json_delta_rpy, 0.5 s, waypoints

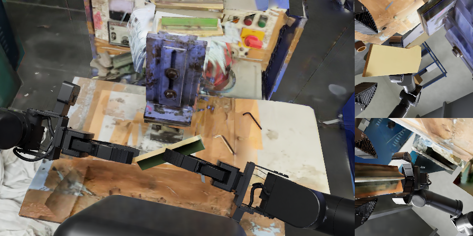R 399 24 174, 17 98 10, -57 1 82, 67. L 385 95 163, -6 -100 -4, -57 1 82, 81. Camera -6 -10 841, 60 3 -80, 15 -99 7

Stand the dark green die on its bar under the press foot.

{"right": {"position": {"x": -0.1, "y": 0.6, "z": 0.3}, "grip": 0.50}, "left": {"position": {"x": -2.6, "y": -22.7, "z": 0.0}, "rotation": {"roll": 0.1, "pitch": -0.2, "yaw": -0.5}, "grip": 0.43}}
